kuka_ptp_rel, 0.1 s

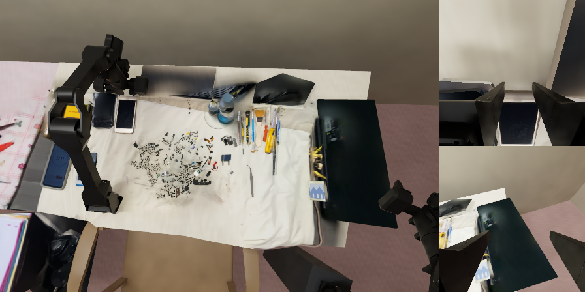R joints 0 70 74 -44 0 1, 355 -397 281, 77 0 -64, -1 -100 -1, 86. L joints 18 128 98 -63 0 -1, 393 526 13, -4 -1 -100, 32 -95 0, 39. Camera 160 52 912, 19 7 -98, 37 -93 0

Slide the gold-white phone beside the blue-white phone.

R: GRIP(86.0)
L: PTP_REL {A1 -0.11, A2 -1.20, A3 -1.91, A4 0.94, A5 -0.01, A6 0.46}
L: GRIP(39.7)
